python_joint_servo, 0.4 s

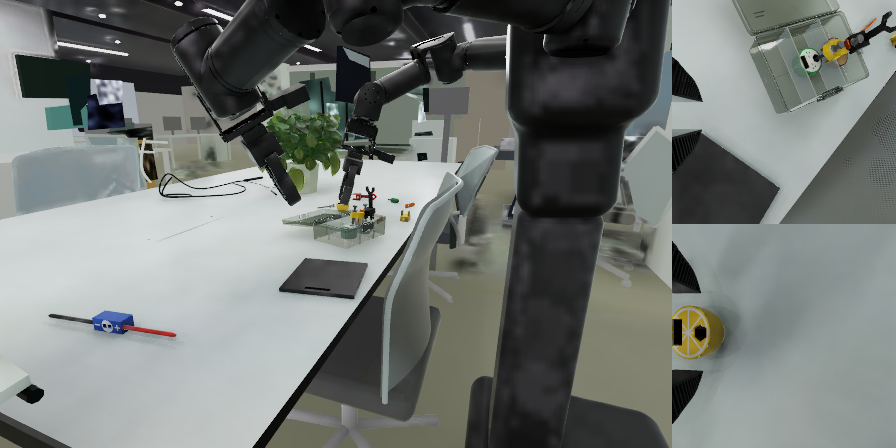R joints -102 -41 122 -77 70 -48 8, 530 -268 36, 23 12 -97, -44 90 0, 58. L joints -98 46 -114 -72 31 -29 -73, 463 183 142, -25 -43 -87, -72 68 -13, 21. Camera 89 833 297, 38 -89 -28, -92 -39 -1
right.servo_j([-1.773, -0.722, 2.135, -1.349, 1.225, -0.837, 0.133])
right.gripper.move(0.058)
left.servo_j([-1.715, 0.804, -1.997, -1.261, 0.541, -0.510, -1.274])
left.gripper.move(0.021)

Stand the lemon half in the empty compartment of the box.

right.servo_j([-1.752, -0.712, 2.134, -1.332, 1.208, -0.823, 0.150])
right.gripper.move(0.030)
left.gripper.move(0.022)
